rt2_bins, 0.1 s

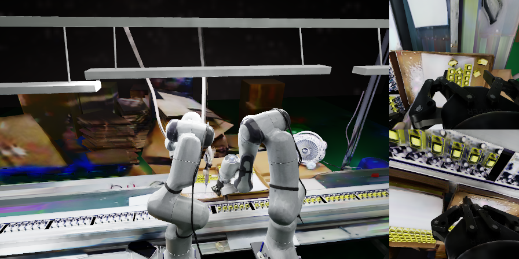R 421 -46 184, 31 9 -95, -25 97 0, 7. L 639 156 234, -1 0 -100, 100 1 -1, 88. Camera -672 244 1124, 91 -11 -40, -12 -99 0

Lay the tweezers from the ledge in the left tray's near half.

0 129 128 124 128 129 128 240 128 128 128 128 128 128 0
